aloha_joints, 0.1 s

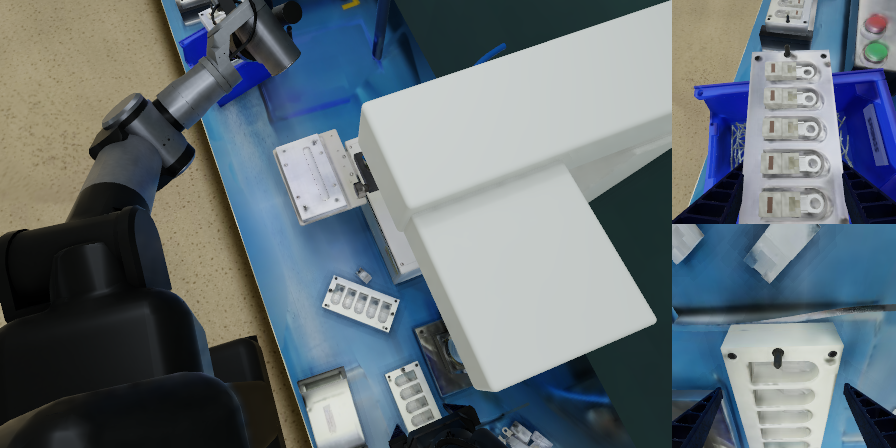R joints -52 -48 52 -95 -72 74 46, 359 -110 25, -1 21 -98, -100 -8 -1, 96. L joints -10 55 25 -74 7 93 12, 215 757 131, -20 68 -70, 96 28 0, 70. Camera 224 18 968, 9 30 -95, 96 -29 0
[-0.181, 0.968, 0.433, -1.292, 0.116, 1.616, 0.214, 0.68, -0.915, -0.833, 0.908, -1.661, -1.252, 1.298, 0.802, 0.93]

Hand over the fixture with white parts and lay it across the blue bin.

[-0.181, 0.958, 0.425, -1.285, 0.111, 1.600, 0.211, 0.96, -0.911, -0.819, 0.918, -1.640, -1.240, 1.290, 0.803, 0.54]
